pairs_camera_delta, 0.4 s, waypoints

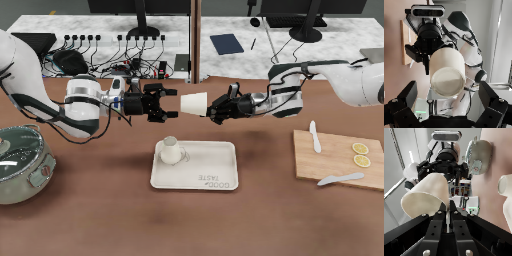R 37 -51 987, -93 14 -34, -15 70 70, 7. L -46 -79 960, 100 0 0, 0 -71 -70, 88. Camera 874, 0 -71 -71

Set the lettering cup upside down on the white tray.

R: rotation rx=+0.0 ry=+0.0 rz=-0.1 grip=-7 | L: position x=+34 y=+0 z=-1 rotation rx=+0.3 ry=+0.2 rz=+0.3 grip=-40
